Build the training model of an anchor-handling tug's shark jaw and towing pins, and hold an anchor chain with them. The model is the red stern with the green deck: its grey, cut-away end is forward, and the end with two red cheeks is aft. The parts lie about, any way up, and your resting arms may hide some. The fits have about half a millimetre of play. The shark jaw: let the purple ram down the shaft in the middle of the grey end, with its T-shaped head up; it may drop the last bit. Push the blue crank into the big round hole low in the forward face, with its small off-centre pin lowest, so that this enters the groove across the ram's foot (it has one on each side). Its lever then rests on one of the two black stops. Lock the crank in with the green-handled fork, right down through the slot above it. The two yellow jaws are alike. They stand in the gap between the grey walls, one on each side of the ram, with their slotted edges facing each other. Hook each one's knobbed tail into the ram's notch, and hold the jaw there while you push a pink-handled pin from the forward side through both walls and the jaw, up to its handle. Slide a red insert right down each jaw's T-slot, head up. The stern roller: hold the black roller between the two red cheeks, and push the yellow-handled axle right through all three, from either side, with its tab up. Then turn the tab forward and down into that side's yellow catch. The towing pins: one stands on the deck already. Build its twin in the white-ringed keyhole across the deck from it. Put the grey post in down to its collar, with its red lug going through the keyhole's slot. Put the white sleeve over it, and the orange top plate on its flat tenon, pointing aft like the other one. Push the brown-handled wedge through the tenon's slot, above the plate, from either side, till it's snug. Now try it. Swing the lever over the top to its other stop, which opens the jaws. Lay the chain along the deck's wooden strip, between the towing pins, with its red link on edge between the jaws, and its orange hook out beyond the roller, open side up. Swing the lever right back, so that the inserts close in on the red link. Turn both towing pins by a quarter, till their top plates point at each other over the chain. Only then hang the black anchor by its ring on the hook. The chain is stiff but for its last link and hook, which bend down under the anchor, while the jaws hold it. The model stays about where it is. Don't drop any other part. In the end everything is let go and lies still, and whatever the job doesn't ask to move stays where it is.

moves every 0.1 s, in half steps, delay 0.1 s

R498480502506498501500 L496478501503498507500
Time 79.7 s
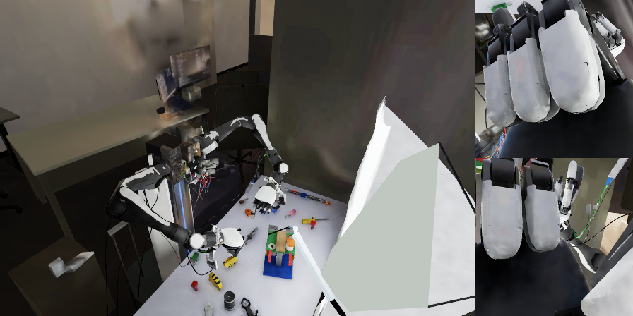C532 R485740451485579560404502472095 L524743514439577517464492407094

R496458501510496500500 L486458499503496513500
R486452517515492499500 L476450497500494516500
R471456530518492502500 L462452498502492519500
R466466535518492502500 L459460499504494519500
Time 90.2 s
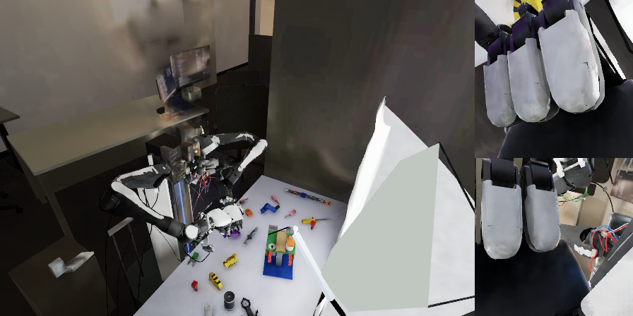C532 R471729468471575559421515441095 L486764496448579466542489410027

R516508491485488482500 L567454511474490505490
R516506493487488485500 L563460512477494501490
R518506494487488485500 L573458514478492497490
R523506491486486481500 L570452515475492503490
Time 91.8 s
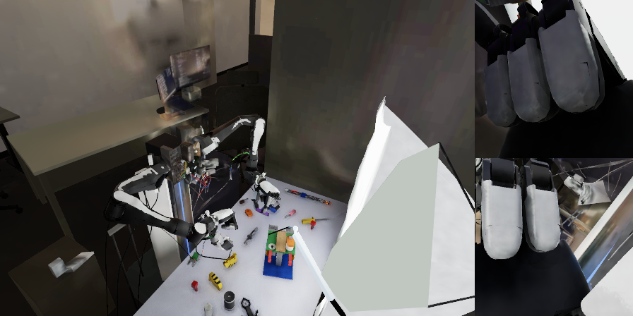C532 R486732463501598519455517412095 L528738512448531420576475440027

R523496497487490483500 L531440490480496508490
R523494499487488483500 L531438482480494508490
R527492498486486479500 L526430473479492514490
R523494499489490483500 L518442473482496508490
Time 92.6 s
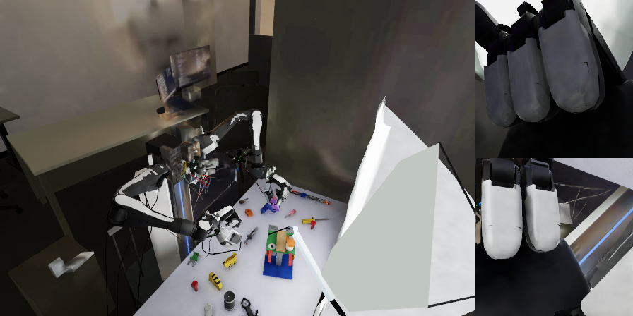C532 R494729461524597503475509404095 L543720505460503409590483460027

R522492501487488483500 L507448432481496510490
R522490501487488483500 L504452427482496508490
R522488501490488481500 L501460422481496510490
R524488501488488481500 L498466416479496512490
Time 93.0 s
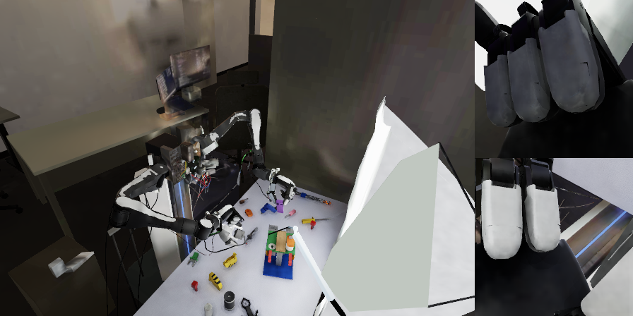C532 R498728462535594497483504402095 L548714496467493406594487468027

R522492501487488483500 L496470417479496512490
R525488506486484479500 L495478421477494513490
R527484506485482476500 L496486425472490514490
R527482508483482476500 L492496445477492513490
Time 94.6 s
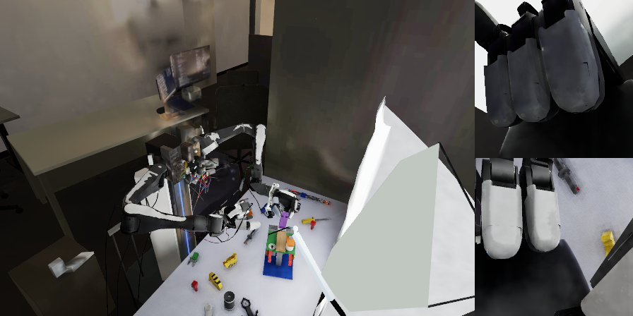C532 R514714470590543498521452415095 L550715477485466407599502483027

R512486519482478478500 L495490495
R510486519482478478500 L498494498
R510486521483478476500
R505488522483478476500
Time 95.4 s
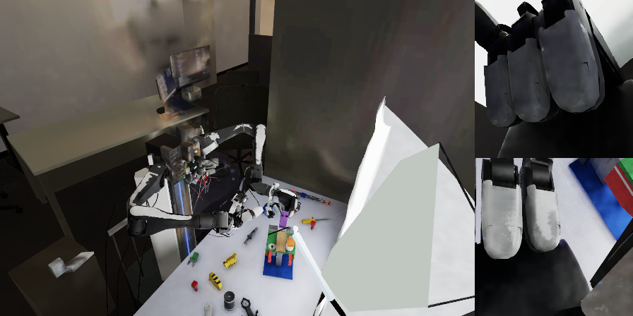C532 R516709478597512522524425438095 L550714476484465408599500483027

R502494521480478477500
R502494521482478478500
R502494521482476478500
R500496518482478480500
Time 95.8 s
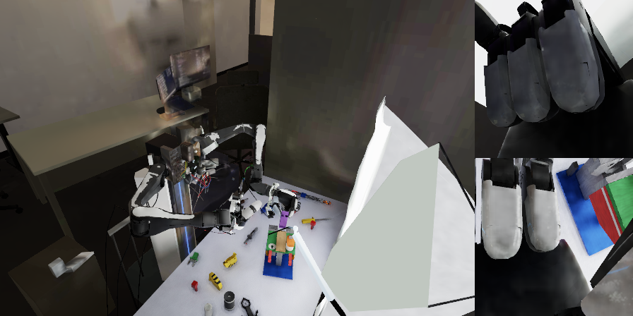C532 R515708482593501537519414453095 L550714476484465408599500483027

R499498516482478480500
R500498510488486487500
R502498509490488488500
R499498512485482482500
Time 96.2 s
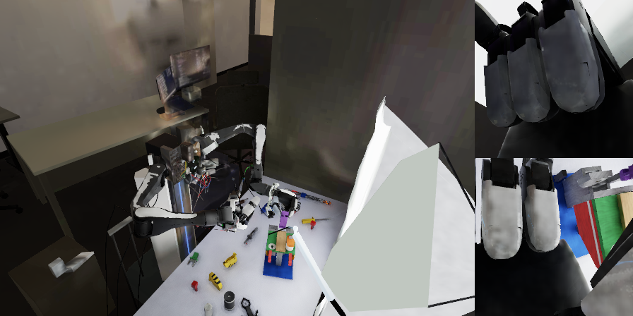C532 R515707485587494549514407465095 L550714476484465408599500483027

R500500510488486487500
R500498508490488488500
R498500508487484485500
R501500506488486487500
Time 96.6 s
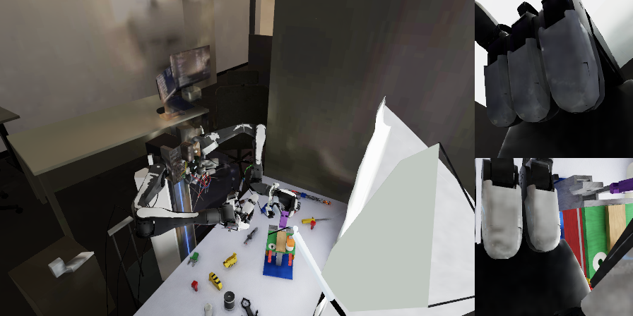C532 R514707487580491559508404474095 L550714476484465408599500483027

R503498505492490492500
R503498503497496495500
hold
hold
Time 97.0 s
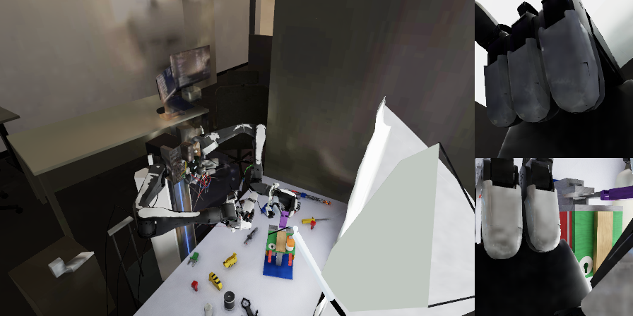C532 R514707487576489564504402479095 L550714476484465408599500483027

hold
hold
L498508500500502498490
L497516497
L497524497498502498490
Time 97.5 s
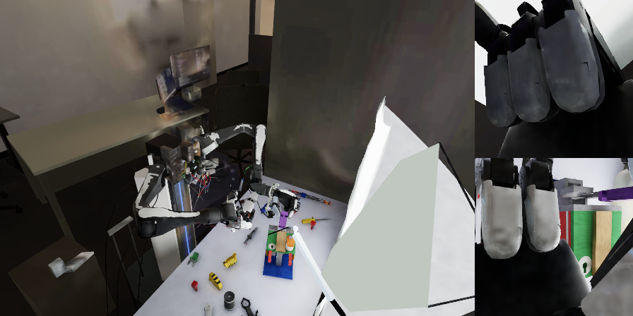C532 R514707487576489564503402479095 L549714476483465408598499482027

L500526500
L500528500
L500526500498502498490
L500526500
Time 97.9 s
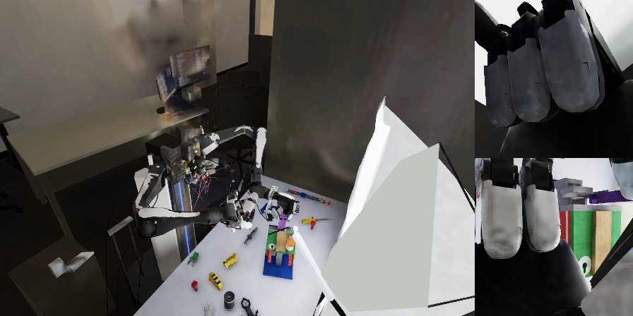C532 R514707487576489564503402479095 L548718476481464409598498481027

L500528500
L498526500498500498490
L498524500
L498518498
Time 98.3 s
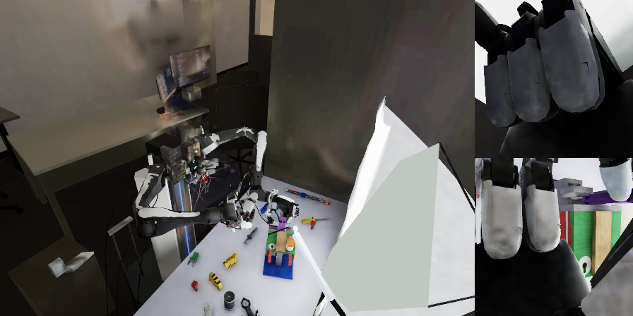C532 R514707487576489564503402479095 L548722476480463409598496480027

L498516498
L498516500500502498490
L498516500
L496516499
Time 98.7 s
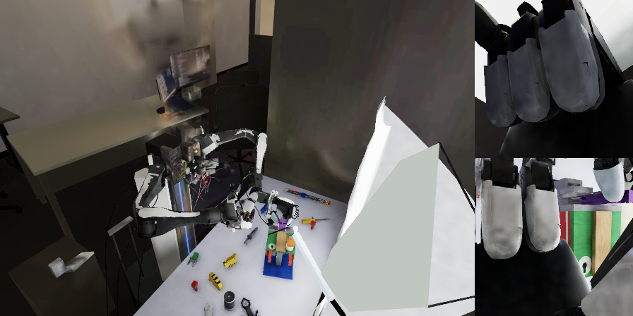C532 R514707487576489564503402479095 L549724475480463409598495480027

L496514499
L496516499
L496516499
L496512499
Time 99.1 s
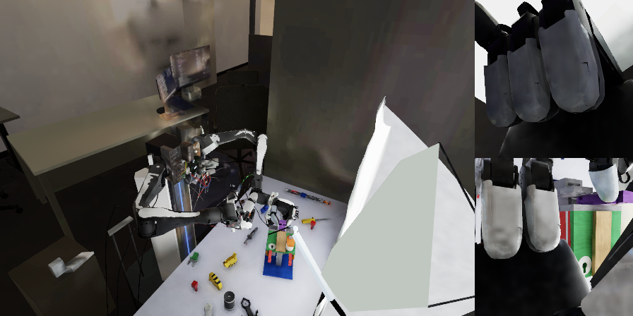C532 R514707487576489564503402479095 L549726475479463409598495480027

L496508499
L496506499
L496506499
L498504500
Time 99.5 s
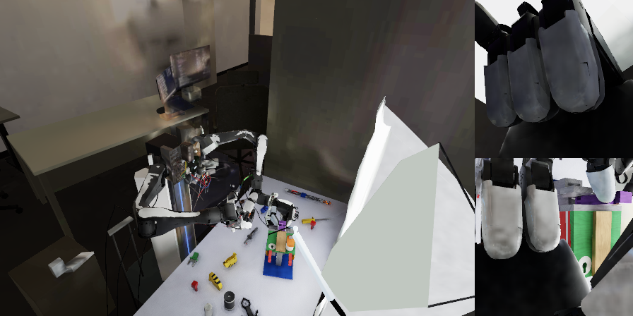C532 R514707487576489564503402479095 L548727475479463409598495480027

hold
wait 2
L500492498498502502490
L502482498494502501490
L502488500
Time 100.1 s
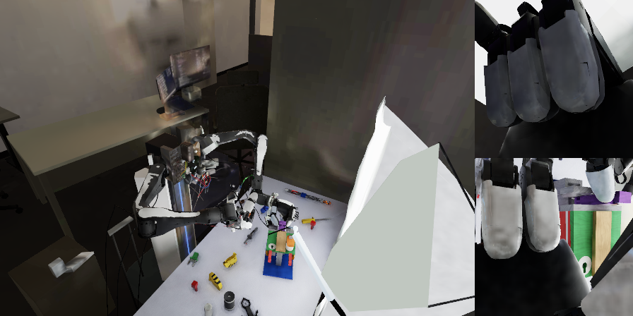C532 R514707487576489564503402479095 L549727476479462410598496479027

L502494500
L502498498
L500500498
L498502498
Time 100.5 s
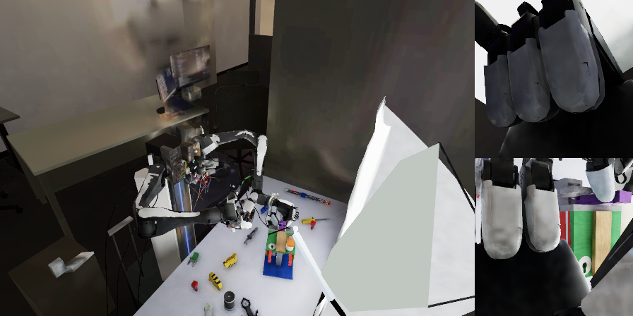C532 R514707487576489564503402479095 L548727476479461410598495479027

L498504498
L498504498
hold
hold
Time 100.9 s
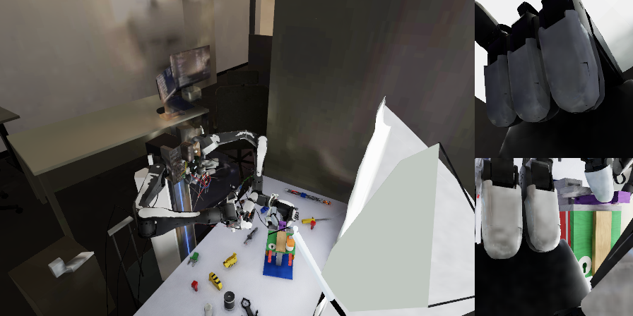C532 R514707487576489564503402479095 L549728476479461410598494479027

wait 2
L498502500
L498506500
L498508500
L498510500
L500510500
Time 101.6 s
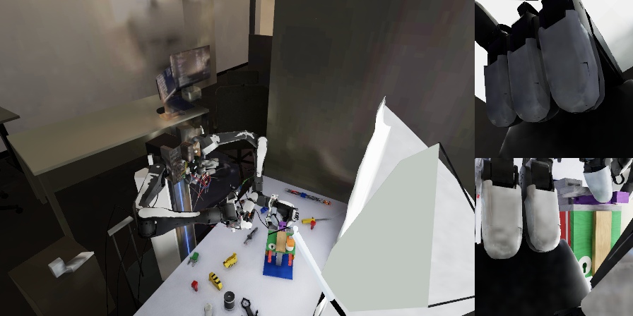C532 R514707487576489564503402479095 L549728476479460411598494479027

L500510500
L500510500
L500510500
L500510500
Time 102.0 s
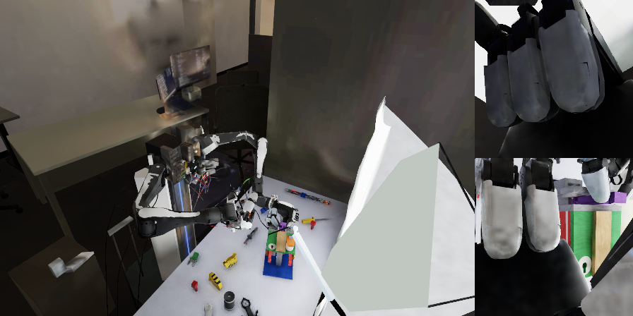C532 R514707487576489564503402479095 L549729475479460411598494479027

L498514500500502500490
L496512499
L496512499
L496512499
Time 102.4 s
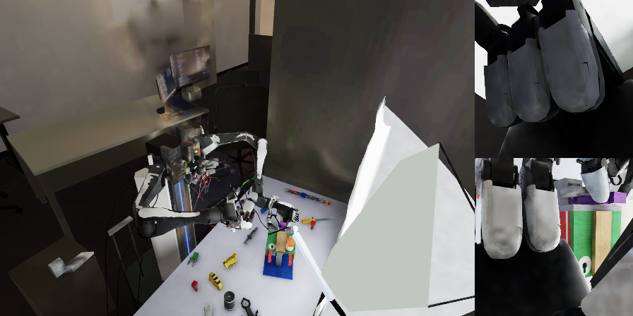C532 R514707487576489564503402479095 L549730476478458412598493479027

L496512499
L496512499
L498512500
L498510500
L498510500
L498510500
L498508500
L500504500
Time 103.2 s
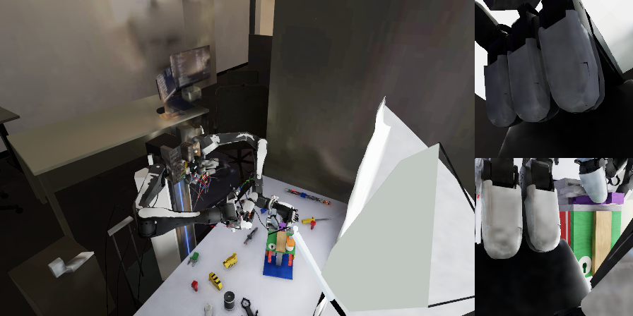C532 R514707487576489564503402479095 L549730476478459412597493479027

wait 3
L497500495
L497498493
L501496494
L505494497
L508494500
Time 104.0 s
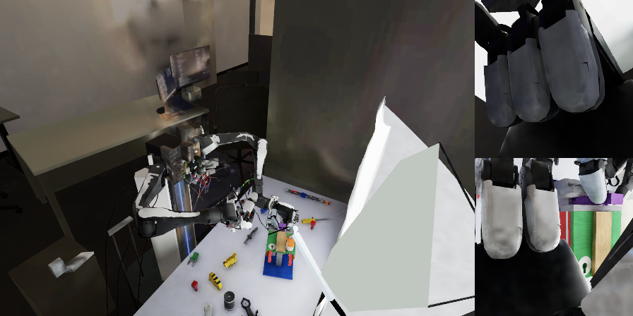C532 R514707487576489564503402479095 L549731475478459411597493479027

L507496504
L505494505
L499494506
L499494506
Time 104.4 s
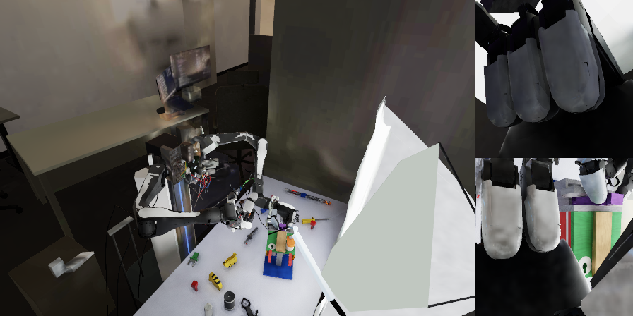C532 R514707487576489564503402479095 L549731475478460411597494478026

L501494506
L497494503
L494494499
L498494500
L502494498
L502498500
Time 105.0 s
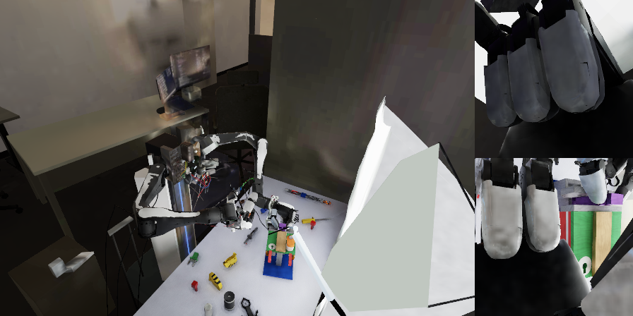C532 R514707487576489564503402479095 L549731475478460411598494479026

L500500502
hold
hold
hold
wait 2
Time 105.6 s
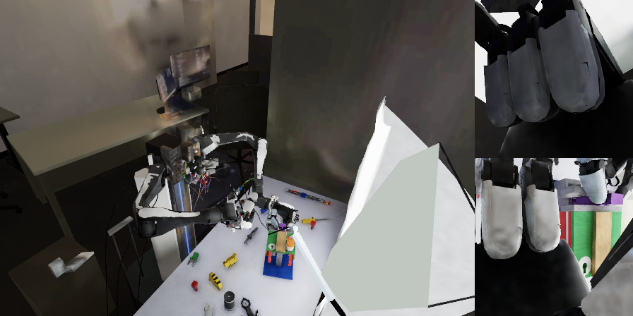C532 R514707487576489564503402479095 L549731475478459411597494479026

hold
hold
R502506511503502507460 L502500500500500500523
R504512519508506512460 L502500500500500500523
R506518530513510517460 L503494507500500500517
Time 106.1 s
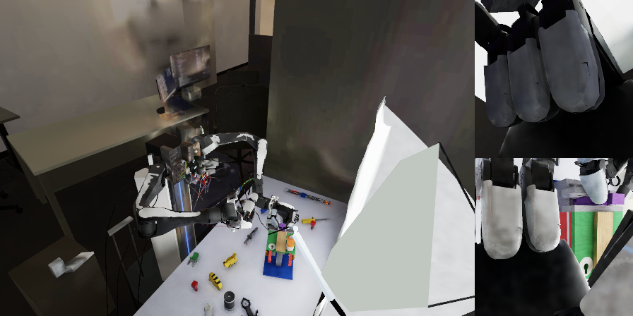C532 R515708488577490563505403478076 L549731475478459411598493479030

R509522535516514522470 L501488513500500500512
R507524541517514524482 L504478521500500500508
R504526546519514525492 L510468527500500500506
R502526546519514527500 L517458532497498497505
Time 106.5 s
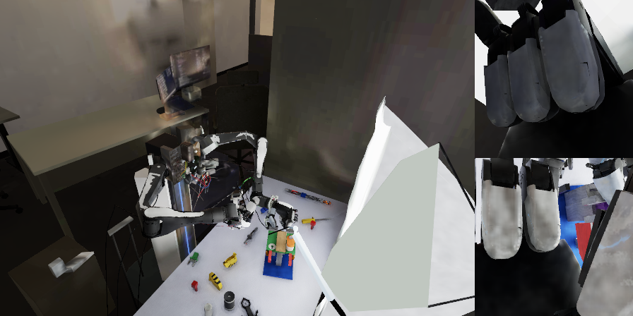C532 R518712493585496552516407466039 L547731477477461411597496476040

R502526546519514527500 L525446534495494495505
R502526548519514525500 L529442535500492492505
R499528549519514525500 L530440533507494487500
R498530549519514527500 L529434543514494483500
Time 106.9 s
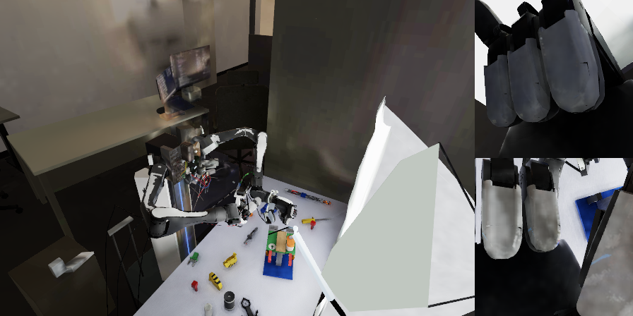C532 R519717500591506540527417451039 L547728482475467409597497475041

R498530549519514527500 L527428553521494480500
R497532551521514525500 L523426562523494478500
R496534554521516525500 L522426566523494478500
R499540553519518527500 L518428565526494477500
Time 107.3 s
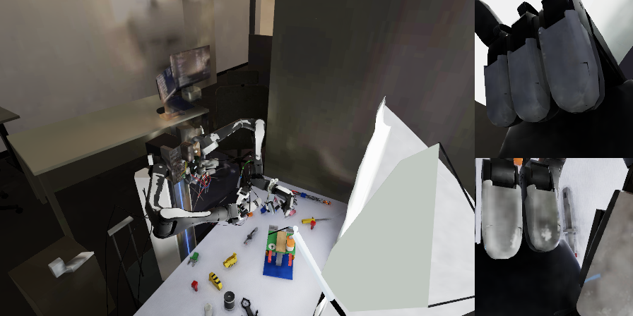C532 R520722507594518530534430437039 L547722490472489405596492473041

R501540553519516527500 L516430565526494477500
R504540558521516525500 L514430565525494479500
R507542561521516525500 L516434565526494477500
R513544560519518527500 L517432563523492478500
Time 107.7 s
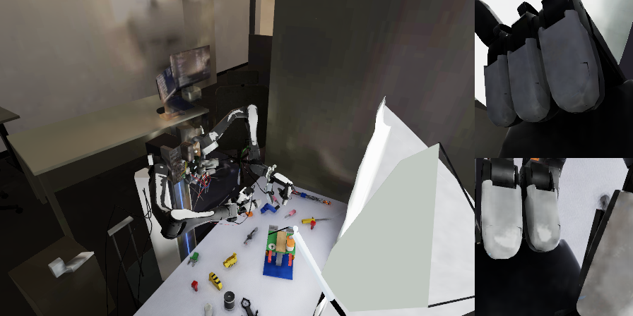C532 R521730517592532521536446424039 L546716502471516406594487469041

R515544563519518527500 L515434561523492478500
R522542566519518525500 L514440550516492483500
R526542567519518527500 L516446540509492486500
R535536565517518524500 L519458525500492490500
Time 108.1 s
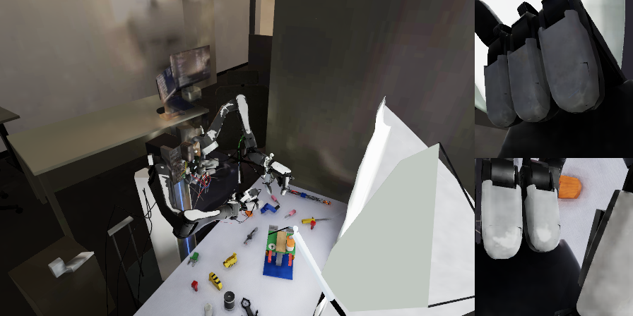C532 R525738527588547513532463413039 L545710512474538411592483466041

R541528564517518524500 L516466510493492494500
R544526559517518524500 L516474503493494496500
R542524552516518522500 L514474501490494498500
R527514537511512515500 L516476501491494496500
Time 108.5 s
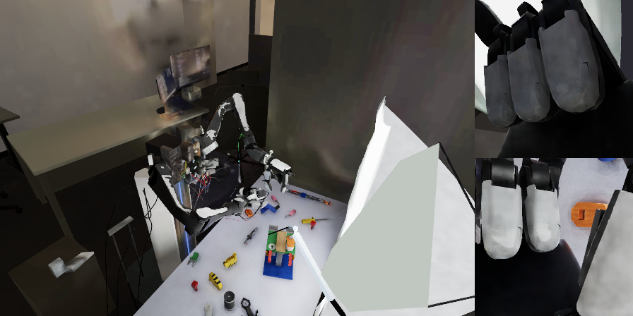C532 R533745536579561507524479405039 L546709513475541412592483466041

R522512531509510514500 L516476501491494496500
R523514527511510517500 L512484503495496497500
R526512522511512515500 L508490502
R517506516507508508500 L504494499
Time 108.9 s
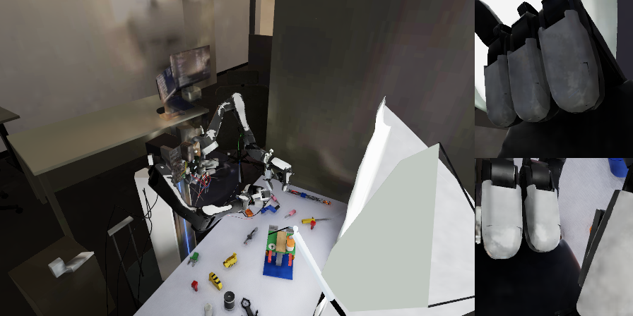C532 R538748541572569505518488402039 L547707514477539411593481468041

R512506513506506510500 L502496498
R510508510508508512500
R512508511508508510500
R510508510506508510500
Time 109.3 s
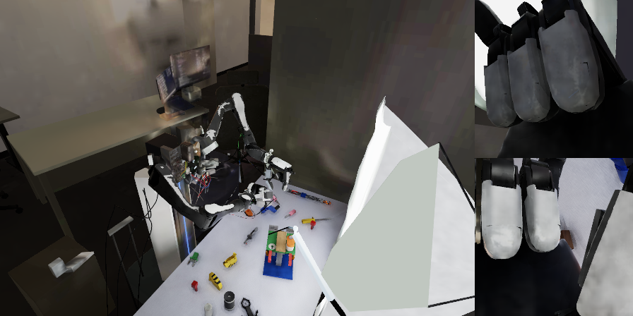C532 R540750543567574505513494401039 L547706513477538410593480468041

R505512507506508510500
R501514504506506510500
R500514502504506509500
R498508502
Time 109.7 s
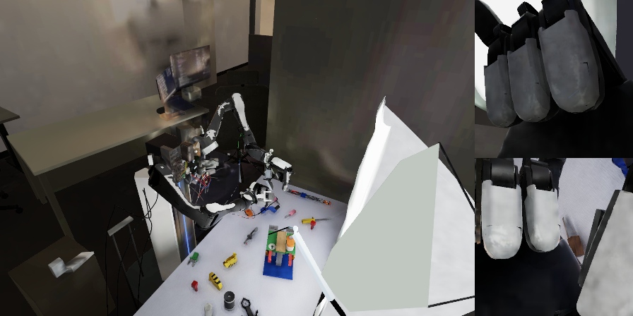C532 R542751544563577504508499400039 L547706513477538410593480468041

R498504502
hold
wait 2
R497518503
R497530503502498500500
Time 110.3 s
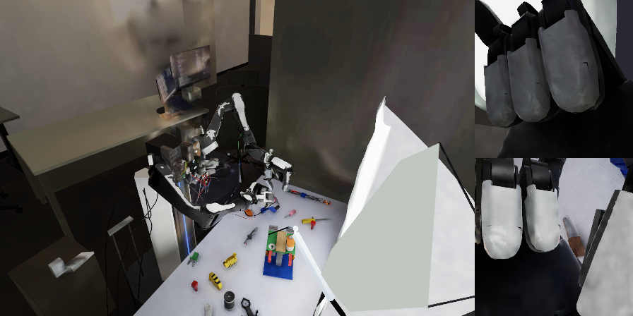C532 R542752544562578504507499400038 L547706513477538410593480468041

R496538501
R498526500
R500518500
R500516502
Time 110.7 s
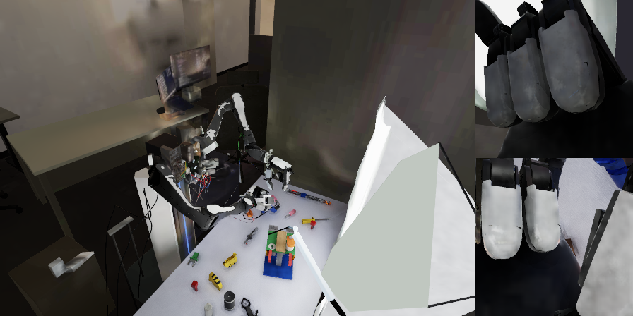C532 R541757544562579505507500400038 L547706513477538410593480468041

R500516500
R498518500
R500512500
R500512500
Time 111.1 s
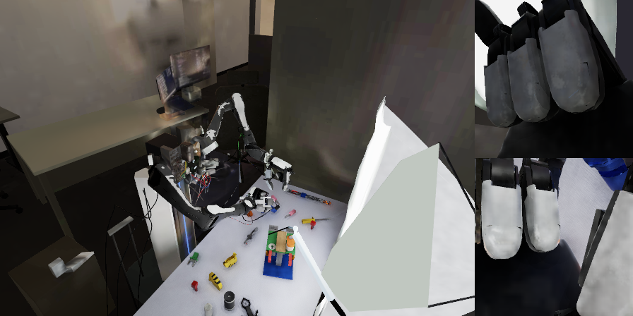C532 R541760544562578505508500400038 L547706513477538410593480468041

R500514500
R500512500
R500508500500502500463
R500502500500500498463
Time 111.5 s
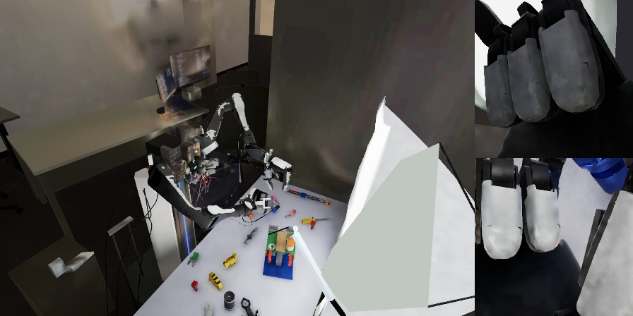C532 R541762544562578505507500400031 L547706513477538410593480468041

R500502500500500500479
R498504500500500502486
R498504498500500502486
R498504500500500502486
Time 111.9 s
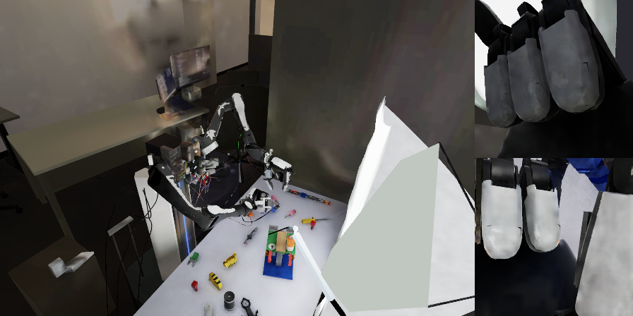C532 R542762545563578505508500400017 L547706513477538410593480468041

hold
hold
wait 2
R501486496498500498490
R503470495497500495490
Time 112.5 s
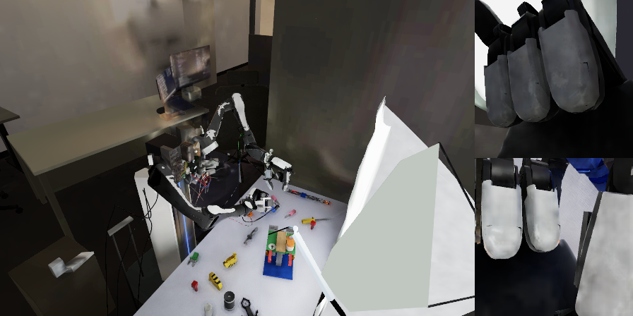C532 R542762545563578505508500400017 L547706513477538410593480468041

R499452485491498486490
R496436479485496474490
R491426465484494470490
R486428454486494472490
